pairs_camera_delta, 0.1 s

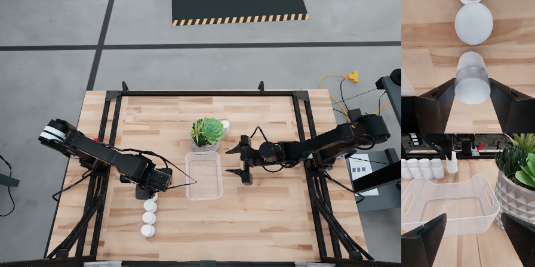R 108 111 969, -90 13 41, 5 -91 41, 67. L -196 171 972, 2 25 97, -100 -5 3, 37. Camera 1045, -1 -42 -91

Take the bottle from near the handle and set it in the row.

R: position x=+27 y=-57 z=+33 rotation rx=+0.0 ry=+0.9 rz=+2.0 grip=+1 | L: position x=-3 y=+6 z=+4 rotation rx=+0.0 ry=-1.4 rz=-2.7 grip=-11
